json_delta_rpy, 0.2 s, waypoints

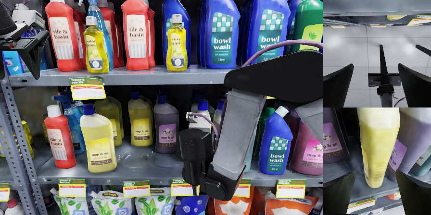R 368 -99 -256, 97 -25 -5, -24 -97 7, 78. L 270 378 24, 48 2 -88, 0 -100 -2, 87. Camera -143 5 76, 94 5 -33, 4 -100 -2

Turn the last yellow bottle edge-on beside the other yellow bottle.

{"right": {"position": {"x": -32.0, "y": 39.0, "z": -2.0}, "rotation": {"roll": 2.5, "pitch": 0.3, "yaw": 12.4}, "grip": 1.00}, "left": {"position": {"x": 0.1, "y": -0.1, "z": 0.1}, "rotation": {"roll": 0.0, "pitch": -0.1, "yaw": 0.0}}}
